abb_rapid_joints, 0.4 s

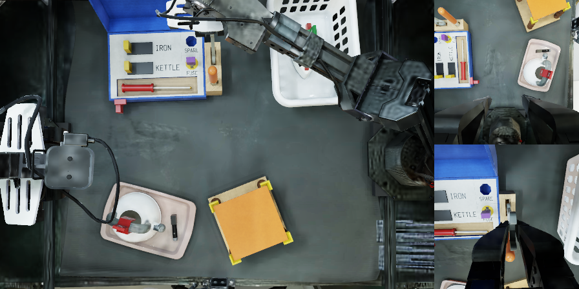R joints -27 41 -53 -8 97 61, 265 14 186, 16 0 -99, 4 -100 1, 7. L joints -2 -26 5 0 97 -3, -6 227 341, -1 -26 -97, -100 0 1, 40. Camera 0 -2 857, 4 1 -100, 0 -100 -1
T_ROB_R: MoveAbsJ [-26.6,40.6,-53.2,-8.1,97.3,60.8], vmax, fine, tool0;
T_ROB_R: g_MoveTo 6.8;
T_ROB_L: MoveAbsJ [-1.9,-26.5,4.8,0.2,96.9,-2.9], vmax, fine, tool0;
T_ROB_L: g_MoveTo 39.9;

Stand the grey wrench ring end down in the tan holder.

T_ROB_R: MoveAbsJ [-26.5,38.9,-44.1,-8.1,89.8,61.9], vmax, fine, tool0;
T_ROB_R: g_MoveTo 0.0;
T_ROB_L: g_MoveTo 40.5;
